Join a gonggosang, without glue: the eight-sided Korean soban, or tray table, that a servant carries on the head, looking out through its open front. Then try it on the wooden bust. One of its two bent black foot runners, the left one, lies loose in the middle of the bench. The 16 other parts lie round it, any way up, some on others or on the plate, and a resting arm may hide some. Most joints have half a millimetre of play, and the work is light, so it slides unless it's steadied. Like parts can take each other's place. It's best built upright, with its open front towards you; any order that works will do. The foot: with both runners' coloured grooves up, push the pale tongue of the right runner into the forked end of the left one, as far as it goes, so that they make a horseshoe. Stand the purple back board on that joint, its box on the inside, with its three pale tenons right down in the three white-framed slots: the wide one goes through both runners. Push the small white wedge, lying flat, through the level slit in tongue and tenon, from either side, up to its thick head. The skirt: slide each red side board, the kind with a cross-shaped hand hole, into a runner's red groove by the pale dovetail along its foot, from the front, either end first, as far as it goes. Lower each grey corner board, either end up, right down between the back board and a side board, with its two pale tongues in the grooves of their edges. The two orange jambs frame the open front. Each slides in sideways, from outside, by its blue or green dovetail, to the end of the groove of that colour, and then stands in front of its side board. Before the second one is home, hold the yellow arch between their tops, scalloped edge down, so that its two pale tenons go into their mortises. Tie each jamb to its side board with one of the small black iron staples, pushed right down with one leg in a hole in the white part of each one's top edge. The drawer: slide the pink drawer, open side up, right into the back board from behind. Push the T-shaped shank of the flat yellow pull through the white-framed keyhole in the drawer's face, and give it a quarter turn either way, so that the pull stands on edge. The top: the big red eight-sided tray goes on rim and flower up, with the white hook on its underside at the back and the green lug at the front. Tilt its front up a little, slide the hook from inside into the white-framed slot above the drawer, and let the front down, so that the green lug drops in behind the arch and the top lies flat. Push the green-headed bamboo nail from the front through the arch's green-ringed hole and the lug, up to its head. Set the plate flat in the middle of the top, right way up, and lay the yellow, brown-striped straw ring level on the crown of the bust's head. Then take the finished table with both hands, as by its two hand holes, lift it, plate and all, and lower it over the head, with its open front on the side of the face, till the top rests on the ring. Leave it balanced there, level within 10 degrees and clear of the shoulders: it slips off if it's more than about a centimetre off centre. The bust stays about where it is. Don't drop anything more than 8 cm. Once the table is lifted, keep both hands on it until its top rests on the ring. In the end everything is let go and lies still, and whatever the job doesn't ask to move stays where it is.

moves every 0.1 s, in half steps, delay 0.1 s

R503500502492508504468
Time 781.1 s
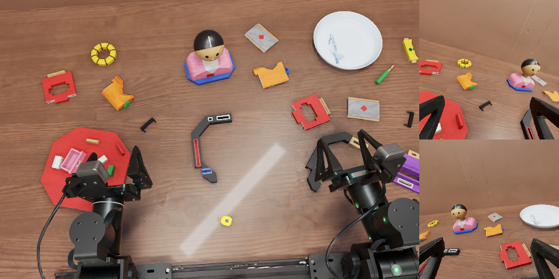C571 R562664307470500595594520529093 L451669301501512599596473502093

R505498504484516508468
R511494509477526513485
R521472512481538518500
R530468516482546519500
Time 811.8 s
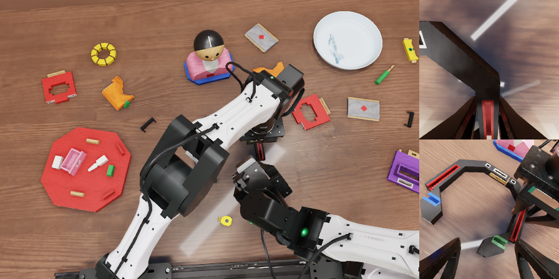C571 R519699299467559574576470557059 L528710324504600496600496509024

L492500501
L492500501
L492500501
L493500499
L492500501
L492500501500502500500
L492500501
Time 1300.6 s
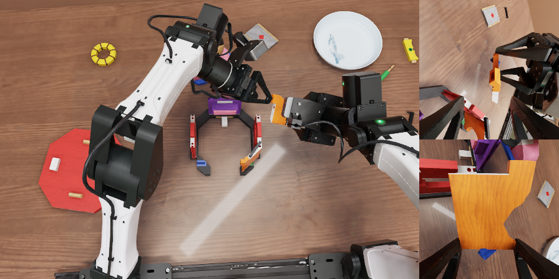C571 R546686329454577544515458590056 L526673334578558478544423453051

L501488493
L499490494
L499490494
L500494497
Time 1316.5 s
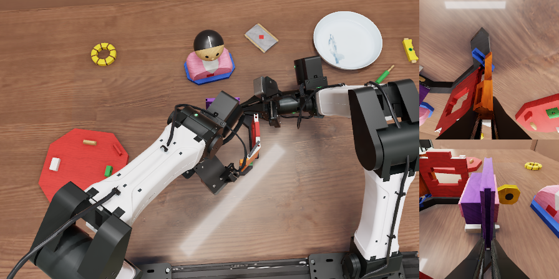C571 R515704341404529496495497600009 L484692303480596518431499428009

L502502497
L505502494497498500491
L505502494
L507502495497496498491
L505502497
L505500497
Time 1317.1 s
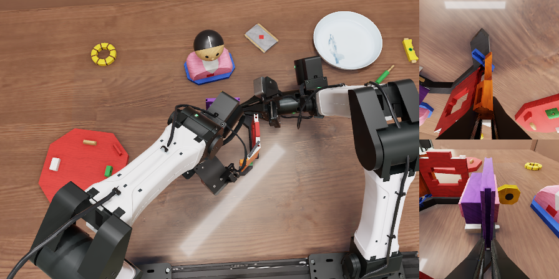C571 R515704341404529496495497600009 L484693303480596518431499428009

L505500497
L505500497
L506500499
L506500499
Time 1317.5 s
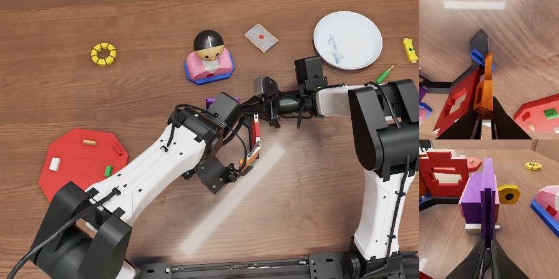C571 R515704341404529496495497600009 L484693303480596517432499427009

L507500501
L504500501
L503500502
L502498504
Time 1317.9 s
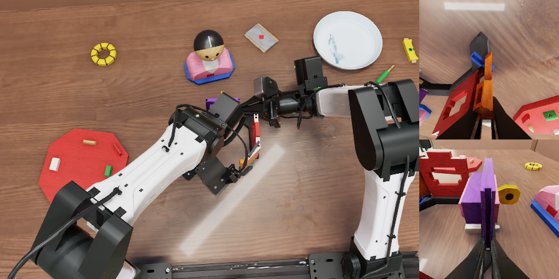C571 R515704341404529496495497600009 L484693302480597516432498427009

L502498504
L502498504
L502498504
L502498504
L502498504
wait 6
L503498500
L506498499
L508498499
L510498500
L511500499
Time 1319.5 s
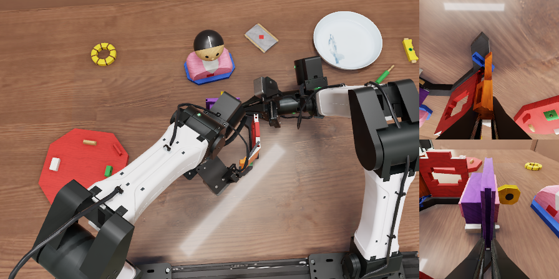C571 R515704341404529496495497600009 L485693302480597516432498427009

L511500499
L510500497
L508498499
L508498499
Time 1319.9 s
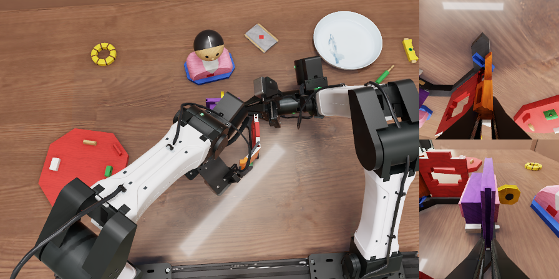C571 R515704341404529496495497600009 L485693302479597516432497427009

L508500499
L508500499
L508500499
L508500499
L507500498
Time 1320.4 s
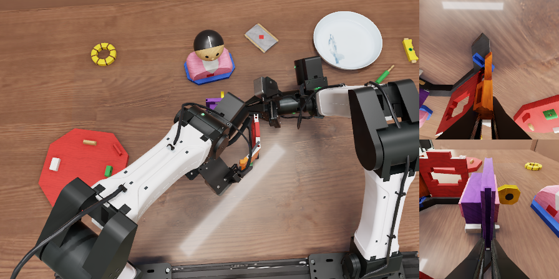C571 R515704341404529496495497600009 L485693302479596516432497427009

L506500499
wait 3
L504500498
L506500499
L506500499
L506500499
L506500499
L506500499
L506500499
L504500501
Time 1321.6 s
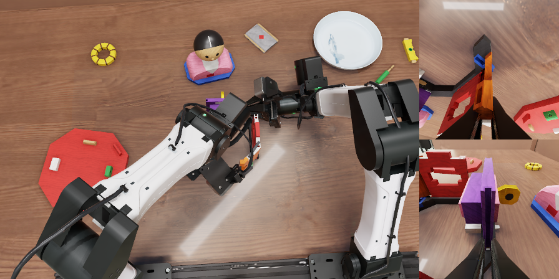C571 R515704341404528496495497600009 L486693302479596516432497427009

L504500501
L504500501
L504498501
L504498501
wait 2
L500500500499500494491
L497500500499500492491
L500500500499500492491
L504500498499500492491
L506500499501500493491
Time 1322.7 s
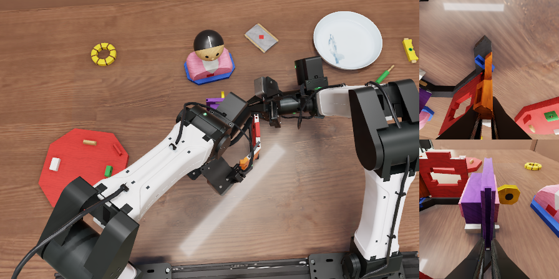C571 R515704341404528496495497600009 L487693302480597515432497427009

L510500500501500493491
L508500499501500493491
L508500499501500493491
L508500499501500493491
L508498499501500493491
L508500499501500493491
L508500499501500493491
L507500501501500493491
L506500499501500493491
L501500498500500497491
L496500499500500500491
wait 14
R508488509504502501514 L498500499499500502514
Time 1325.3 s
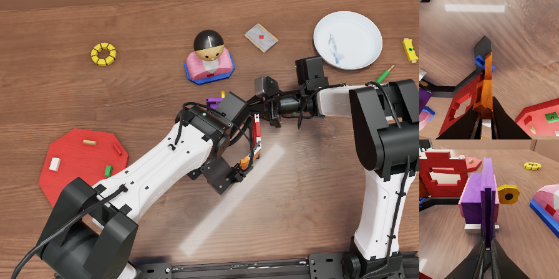C571 R515704341404529497496497600009 L487693302481597515432498427009

R518476516512504502508 L498500499499500502511
R517464524512502504505 L496488499503500502508
R516450528514500508500 L487476500505500507500
R516454525514498508500 L484472500507500508500
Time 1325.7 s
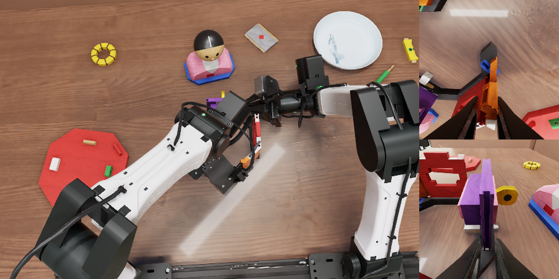C571 R516703341405530497496496600017 L489692302486598516432502427020

R522458520514498508500 L486474499504500508500
R530460516514498508500 L488472498503498510500
R536458516515498510500 L491468498501498511500
R542456518517498511500 L496458499503498510500
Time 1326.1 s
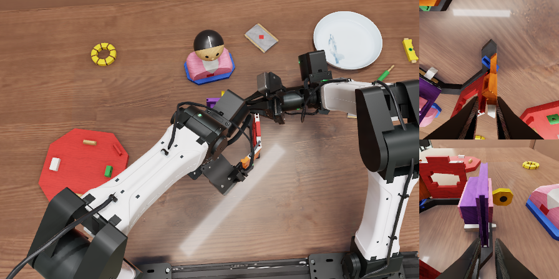C571 R517701342405531497496498600017 L489689302487598517432504427020

R548454517518498512500 L496452499504498508500
R559456539516508502500 L490460503501488506519
R568458559514516496500 L485472506495478503519
R558460559511516493500 L482486506493478505510
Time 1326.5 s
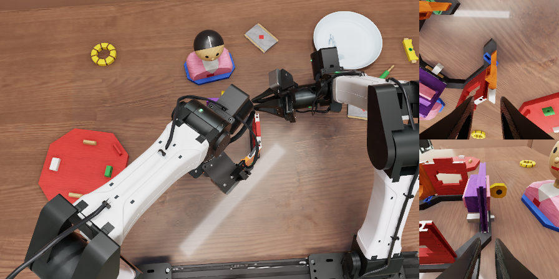C571 R525699344405532498498499600017 L490683301487598516433503426034

R562464560507520491500 L484488508492474501500
R568468559504522488500 L483488505490472500500
R580468566500526487500 L485484506488468498500
R563470555500522490500 L486492504490474503500
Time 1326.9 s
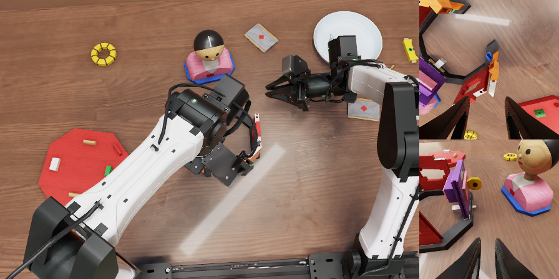C571 R534696351408539507508500600017 L490678301492599511441504419039

R566478552497524490540 L488494506489472501500
R571488549490526490540 L486492504484470500500
R579490552489528488526 L484490508486468499500
R589488555492532488508 L487488507486466499500
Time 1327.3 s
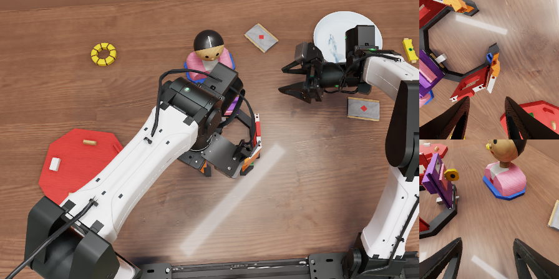C571 R543695358413546516519502598057 L490675302496600506452504412039

R591492552489532488500 L486490504484466498500
R593494551487534487500 L487492507484466498500
R595492550489534488500 L487492507484466498500
R596498546487534487500 L488492506481466498500
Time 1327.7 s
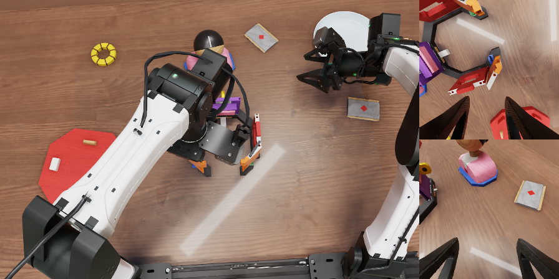C571 R554693364419553525533504594063 L490671303502600501465502406039

R596500543486534489500 L488492506481466498500
R599504540486536489500 L487494507481464498500
R601512537485536490500 L487496507480464497500
R599518530483536492500 L487496507481466498500
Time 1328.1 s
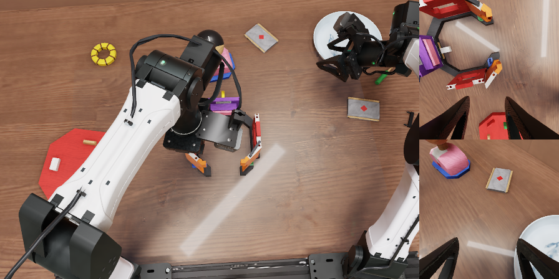C571 R569690371430562537550505586063 L490667304511599495482497402039

R601522527483536492500 L488496506478466498500
R602524522483538492500 L488496506478464498500
R598522522483536492500 L487498507478466498500
R602524517483536492500 L487500507478466498500
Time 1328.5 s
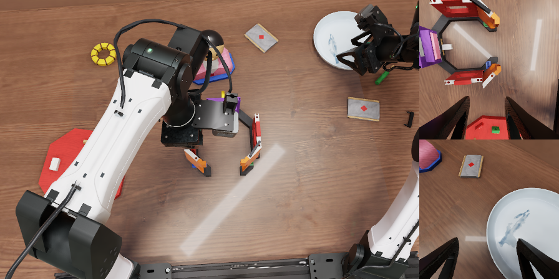C571 R581689375441568543563506577063 L490664305518598491495492400039

R604524517485536493500 L487500507477466497500
R604526514487536494500 L488500506477466497500
R605528509487538494500 L488500508477466497500
R606528505485538493500 L490500513478466495500
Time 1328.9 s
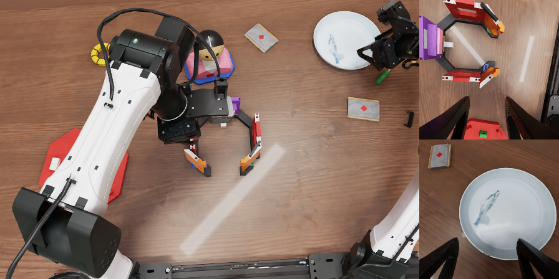C571 R596690377454574549577506563063 L490661307527595487512483402039

R603528502485536493500 L489500514478468495500
R605528499487538494500 L490502515478466495500
R609530495487538494500 L491502518478466495500
R606530492487538494500 L491504518478466495500
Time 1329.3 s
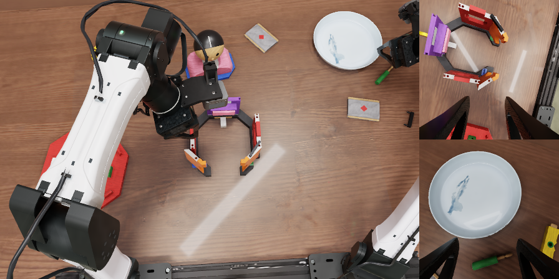C571 R610690377468579552587504548063 L490658309536592487526476406039

R608532489488538493500 L489504517477466494500
R606534485488538493500 L488506516477468494500
R606534485489538494500 L489506517477468494500
R603534482489536494500 L489504517472464490500
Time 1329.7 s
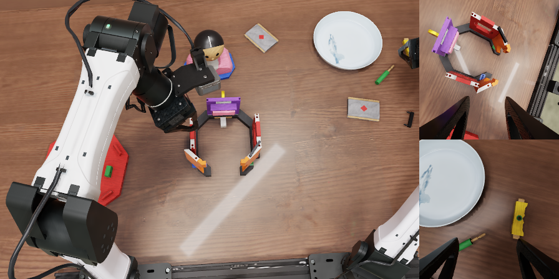C571 R624692375482583552595501532063 L489656313545588488538469413039

R599534482491534495500 L488502518469460488500
R558542495493522499500 L486512512462458487500
R521550509495512503500 L486520502459458488500
R504546514496506505500 L491524495464470494500
